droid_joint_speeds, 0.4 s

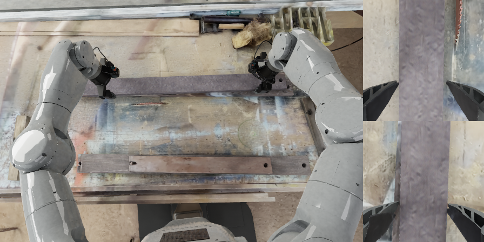R joints -3 -55 -39 -45 42 -2 59, 519 -322 41, 1 17 -99, 100 -6 0, 79. L joints 17 -63 -6 -34 -3 1 -74, 553 250 42, -1 -18 -98, -100 5 0, 79. Camera 169 -16 911, 24 1 -97, -9 -100 -3

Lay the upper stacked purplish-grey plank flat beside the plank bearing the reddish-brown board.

[-0.04, -0.03, 0.00, 0.05, 0.01, -0.02, -0.01, 0.00, 0.01, -0.04, 0.04, 0.08, -0.03, -0.04, 0.03, 0.00]
